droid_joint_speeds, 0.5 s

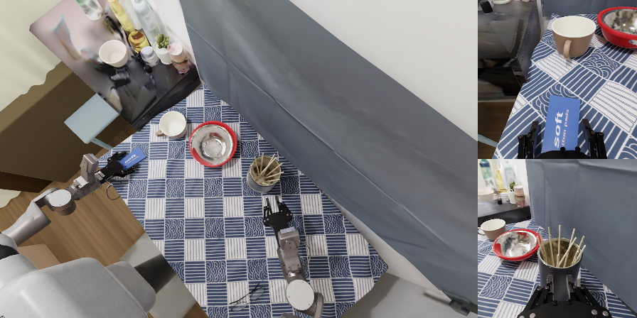R joints 28 61 -39 -98 51 11 29, 515 -153 245, 56 77 -32, 81 -58 2, 20. L joints 63 25 -16 -124 -28 4 1, 282 365 71, 87 0 -48, 0 -100 0, 67. Camera 415 -104 997, 17 15 -97, 67 -75 0

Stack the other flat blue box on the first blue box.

[0.00, 0.00, 0.00, 0.00, 0.00, 0.00, 0.00, 0.70, 0.22, 0.04, -0.36, -0.07, -0.20, -0.09, -0.28, 0.01]
